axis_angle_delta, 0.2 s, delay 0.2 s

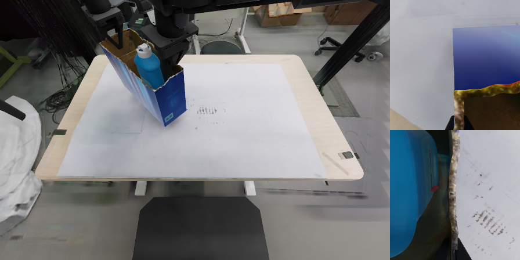R 553 83 189, 12 11 -99, 67 -74 0, 3. L 668 255 174, 2 -6 -100, -76 -65 2, 4. Base. Camera 219 26 434, 50 0 -87, 0 -100 0

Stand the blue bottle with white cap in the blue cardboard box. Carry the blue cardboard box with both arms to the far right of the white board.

right position: 0.2 0.0 0.9; rotation: 0.80 -0.58 -0.17 0.9; gripper: 0.0
left position: 0.5 0.1 1.5; rotation: -0.03 -0.94 0.35 1.2; gripper: 0.0
base: 0.0 0.0 0.0
